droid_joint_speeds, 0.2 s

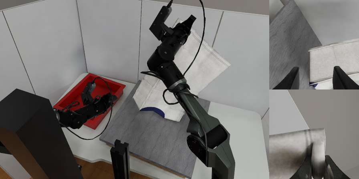R joints 54 111 -133 -82 65 0, 441 -60 579, 99 -17 3, -10 -44 89, 12. L joints -22 66 -16 -12 -28 -55, 306 195 240, 90 -30 -32, 14 -50 85, 36. Camera -248 -110 899, 68 24 -69, 33 -94 0

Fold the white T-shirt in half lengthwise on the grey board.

[0.00, 0.00, 0.00, 0.00, 0.00, 0.00, 1.00, 0.00, 0.00, 0.00, 0.00, 0.00, 0.00, 0.64]
